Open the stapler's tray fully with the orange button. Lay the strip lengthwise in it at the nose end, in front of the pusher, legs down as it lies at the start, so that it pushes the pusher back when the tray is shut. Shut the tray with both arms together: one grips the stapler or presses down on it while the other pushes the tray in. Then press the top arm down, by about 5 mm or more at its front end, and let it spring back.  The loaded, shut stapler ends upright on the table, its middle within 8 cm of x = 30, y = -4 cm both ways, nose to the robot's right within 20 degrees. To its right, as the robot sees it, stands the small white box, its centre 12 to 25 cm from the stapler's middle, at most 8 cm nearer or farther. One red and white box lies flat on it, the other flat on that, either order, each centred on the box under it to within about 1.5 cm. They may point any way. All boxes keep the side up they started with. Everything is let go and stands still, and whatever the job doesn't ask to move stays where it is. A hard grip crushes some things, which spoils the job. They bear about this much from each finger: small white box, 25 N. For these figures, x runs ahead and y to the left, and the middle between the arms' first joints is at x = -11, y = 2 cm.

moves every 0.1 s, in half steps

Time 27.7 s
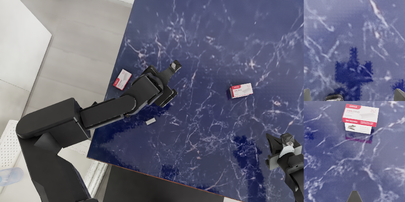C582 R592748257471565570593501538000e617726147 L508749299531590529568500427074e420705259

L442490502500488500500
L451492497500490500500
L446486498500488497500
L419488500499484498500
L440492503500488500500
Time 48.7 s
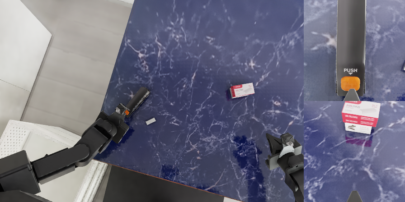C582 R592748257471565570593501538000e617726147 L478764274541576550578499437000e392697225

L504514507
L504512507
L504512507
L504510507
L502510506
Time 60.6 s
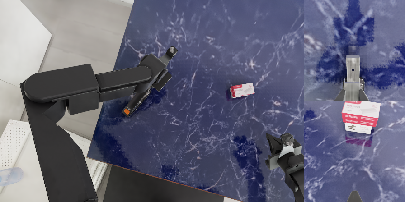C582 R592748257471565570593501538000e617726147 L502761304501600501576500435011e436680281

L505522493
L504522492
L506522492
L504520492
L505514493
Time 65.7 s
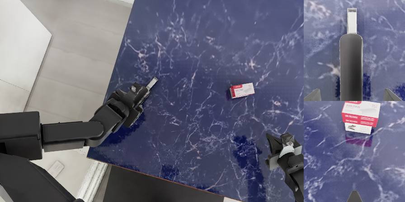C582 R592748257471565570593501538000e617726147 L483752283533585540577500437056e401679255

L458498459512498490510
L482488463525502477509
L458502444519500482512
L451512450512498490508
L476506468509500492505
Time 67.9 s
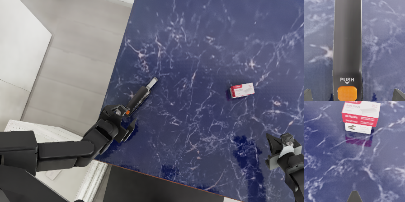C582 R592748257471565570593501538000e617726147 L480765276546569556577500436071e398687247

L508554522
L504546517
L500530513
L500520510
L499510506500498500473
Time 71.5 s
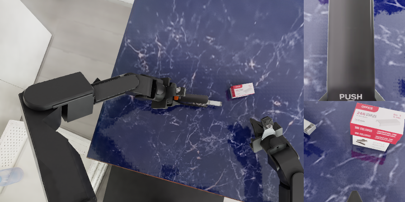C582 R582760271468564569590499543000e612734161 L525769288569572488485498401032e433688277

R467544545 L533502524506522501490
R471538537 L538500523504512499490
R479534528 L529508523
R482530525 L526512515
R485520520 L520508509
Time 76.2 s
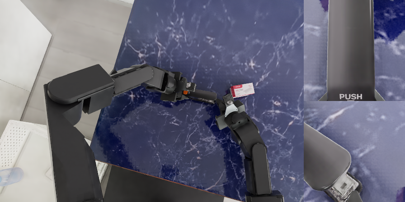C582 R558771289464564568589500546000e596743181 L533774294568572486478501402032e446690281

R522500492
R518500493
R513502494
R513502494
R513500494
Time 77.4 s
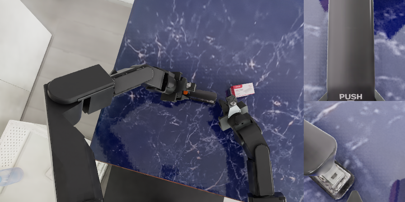C582 R560772287465566567589501546000e598742180 L533774294568572486478501402032e446690281

R500434500493500495500
R494404508497500497500
R492396515499500496500
R471414521
R445432522506500501500
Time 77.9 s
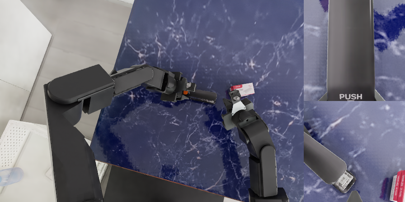C582 R559756287469572562590500544000e597742184 L533774294568572486478501402032e446690281

R436476511
R438498510
R462518508
R477530504
R490542498
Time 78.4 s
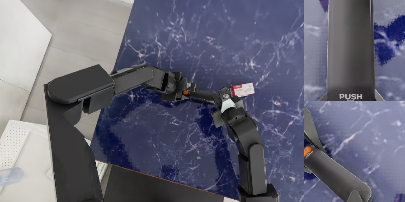C582 R552755289469569565590499544000e591744186 L533774294568572486478501402032e446690281

R491548492
R493550488
R493548488
R493554485493498498500
R496566480492498496500
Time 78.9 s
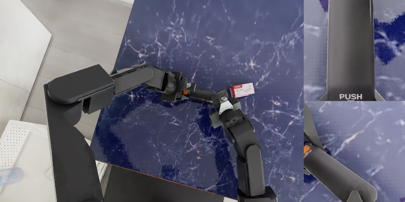C582 R551758289468566568590499544000e591744184 L533774294568572486478501402032e446690281

R498576476489498496500
R500582472483498496500
R500588469481498495500
R500588469479498494500
R500594466476500494500
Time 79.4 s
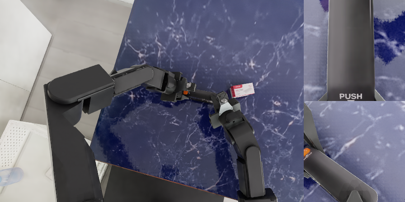C582 R551759289467562571590498544000e591744183 L533774294568572486478501402032e446690281

R500598466476500494500
R499604462478498495500
R498606460475498495500
R498604460474498493500
R496600461475498495500
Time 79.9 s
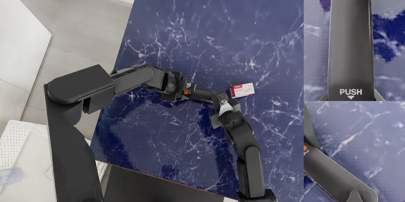C582 R551761289467562572590497544000e591744182 L533774294568572486478501402032e446690281

R496596461475498495500
R496596461475498495500
R495596460474498493500
R496596461472498495500
R496596461472498495500
R496596461475498495500
R496596461475498495500
R495578465472498495500 L500502500
R494562471472498495500 L500500500
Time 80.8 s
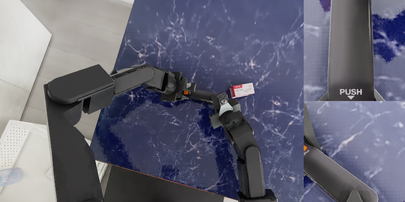C582 R551761289467563571590497544000e591744182 L533774294568572486478501402032e446690281

R493536479475498495500
R494512487481498495500
R493488495487498497500
R496470501490500498500
R502452493494500499514 L500500503500500500540
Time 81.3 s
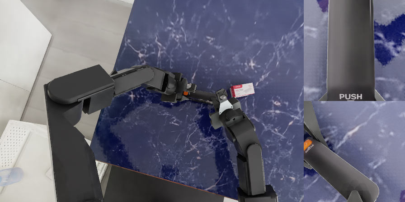C582 R551758287468572561589501545000e591744185 L534774293568572485478501403034e446690281

R504428489503500500507 L501500504500500500540
R503440497507500499506 L501498504500500500540
R512454480506500501516 L498476517503498497520
R524470457501500502518 L492462522503498497505
R537466441504500499511 L483458517
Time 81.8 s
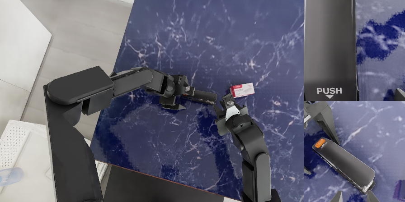C582 R554747280467571562589501546022e593744182 L531775290566573483476498403075e444690280

R534476435502500499513 L469436526
R531472440502500499513 L462420529
R519478466503500497508 L476438525503498495500
R512486483503502497506 L477440522
R504492489500500500505e519492492 L475436513
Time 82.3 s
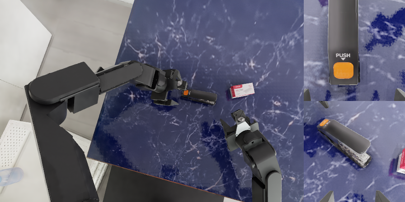C582 R559743270468571563589501545037e598742172 L524765292566573482477498403075e436684280

R507494486e524490491 L467426520
R507498489 L473436530505496496500
R495498494 L483446520
R492500496 L488454510e474484490
R493500498 L484454516e471484490
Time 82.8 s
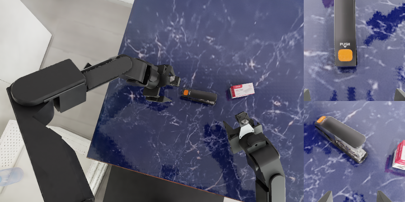C582 R561742269468571563589500545039e601741171 L518756294566573483476498403075e430678279

R493500498 L487458519502496496500
R493500498e514494501 L488468510
R493500498e515494503 L493470511
L493470514
R500498503 L492470512
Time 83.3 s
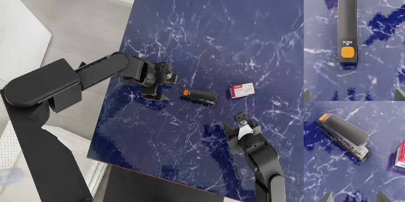C582 R561743268468572562589500545039e602740171 L516752295566573483477498403075e426676278

R500498503 L490468513
L490468513
L496472514
L499476511
L500478513
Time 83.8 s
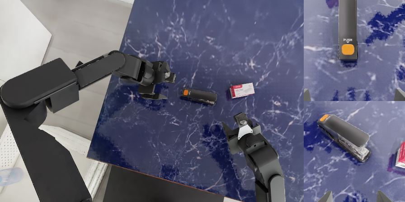C582 R560743268468571562589501545039e602740171 L515750295566573483477498403075e425675277

L500478510
L500478513
L500478513
L499484511
L498492504
hold
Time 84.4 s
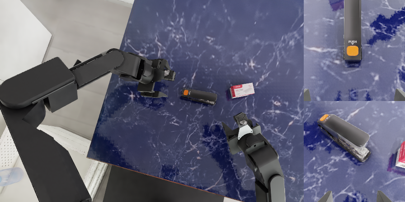C582 R560743268468572562589500545039e603740171 L515748297567572484478499402075e424673277

hold
hold
hold
hold
hold
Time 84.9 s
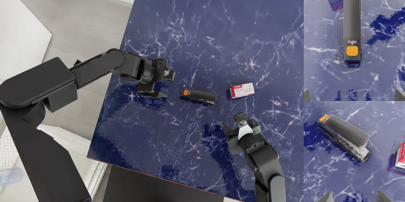C582 R560743268468571562589500545039e603740171 L515748297567572484478499402075e424673277

hold
hold
hold
hold
hold
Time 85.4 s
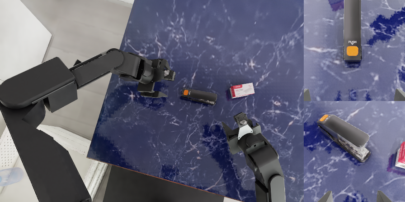C582 R560743268468571562589500545039e603740171 L515748297567572484478499402075e424673277

done
